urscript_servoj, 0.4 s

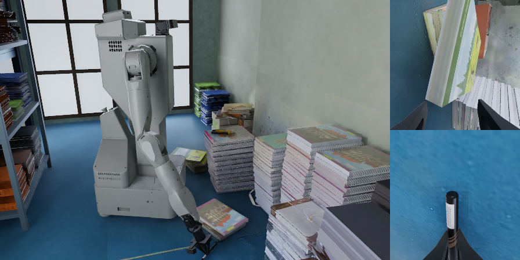R joints -6 -13 -13 26 -112 -8 -14, 387 -461 25, 39 -7 -92, -80 47 -38, 9. L joints -38 13 16 -36 104 18 63, -35 527 134, 88 30 -37, 35 11 93, 52. Camera 447 -1693 1159, -9 93 -34, 99 10 0
servoj([-0.1073, -0.2260, -0.2189, 0.4512, -1.9521, -0.1372, -0.2478]) # right
rq_move(229) # right
servoj([-0.6570, 0.2237, 0.2729, -0.6359, 1.8186, 0.3221, 1.0923]) # left
rq_move(107) # left

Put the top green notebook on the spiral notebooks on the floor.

rq_move(255) # right
servoj([-0.4643, 0.2644, 0.2176, -0.2835, 1.7651, 0.3487, 1.2533]) # left
rq_move(103) # left
